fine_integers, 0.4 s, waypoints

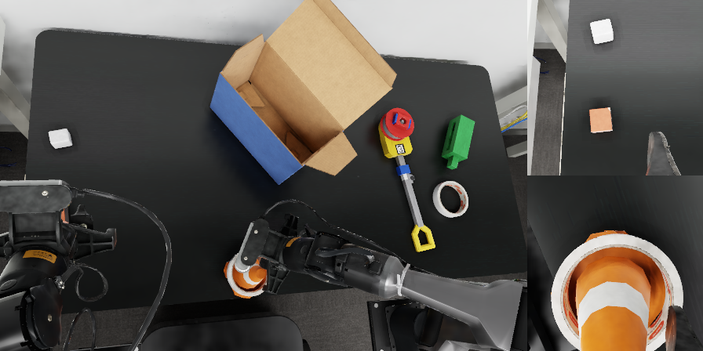R 184 -1 92, 10 20 -97, 90 -43 0, 21. L 259 317 269, 56 -3 -83, -6 -100 0, 37. Camera 163 197 850, 22 -27 -94, -12 -96 25
18413,-56,9206,-25400,-16137,-2947,2073,25861,31716,26864,29830,-875,9231,3749

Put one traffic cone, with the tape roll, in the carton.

17466,151,16611,-23817,-16925,-3335,3166,25859,31718,26860,29837,-879,9203,3808
